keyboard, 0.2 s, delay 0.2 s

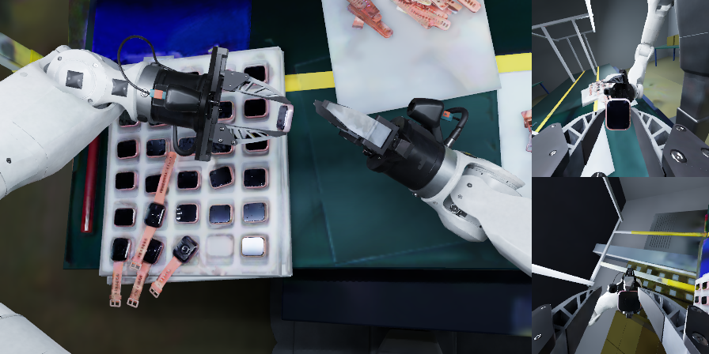R -98 626 212, -74 -51 43, -37 85 37, 54. L -161 622 211, 94 29 -19, -27 25 -93, 36. Camera 893, -27 94 20, 96 27 0

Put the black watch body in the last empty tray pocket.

R> d9 f4 s6 L> a34 f33 s32 k1 q3 j12 x11
